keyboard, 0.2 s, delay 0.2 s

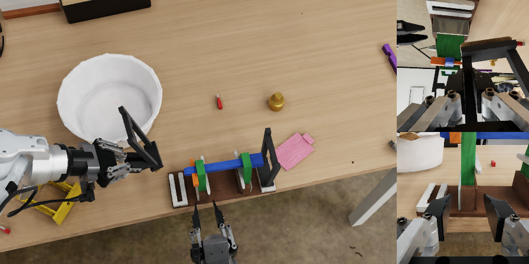R 14 973 318, -17 16 97, 99 0 17, 37. L -95 883 378, 81 54 23, -33 9 94, 11. Camera 1010, 0 89 45, 100 0 0

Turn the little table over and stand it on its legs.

R> f1 w1 L> d13 f19 w13 i2 e2 j6 x11
